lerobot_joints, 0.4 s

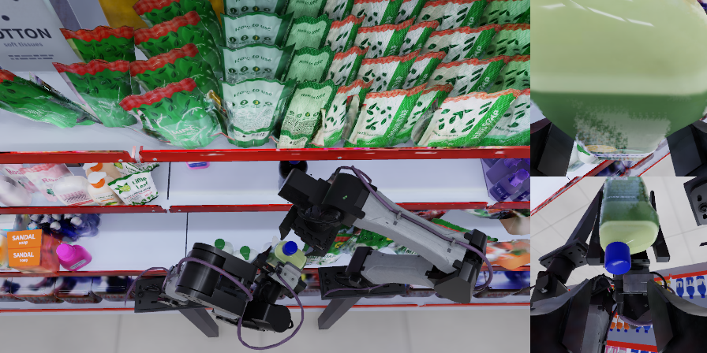R joints 58 58 62 -82 -2 94, 58 -61 191, 9 19 -98, -57 -79 -21, 58. L joints -112 110 14 58 -76 -24, 67 -39 18, 83 -54 -15, -56 -80 -23, 83. Camera -232 28 1178, 42 -3 -91, -7 -100 0
{"right_j1.pos": 58.1, "right_j2.pos": 58.0, "right_j3.pos": 61.9, "right_j4.pos": -81.7, "right_j5.pos": -1.5, "right_j6.pos": 93.7, "right_grip.pos": 67, "left_j1.pos": -111.9, "left_j2.pos": 110.4, "left_j3.pos": 13.8, "left_j4.pos": 57.8, "left_j5.pos": -75.7, "left_j6.pos": -24.3, "left_grip.pos": 95}

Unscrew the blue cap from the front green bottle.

{"right_j1.pos": 58.6, "right_j2.pos": 58.9, "right_j3.pos": 58.7, "right_j4.pos": -76.2, "right_j5.pos": -0.6, "right_j6.pos": 95.2, "right_grip.pos": 66, "left_j1.pos": -111.9, "left_j2.pos": 110.4, "left_j3.pos": 13.8, "left_j4.pos": 57.8, "left_j5.pos": -75.7, "left_j6.pos": -24.3, "left_grip.pos": 49}
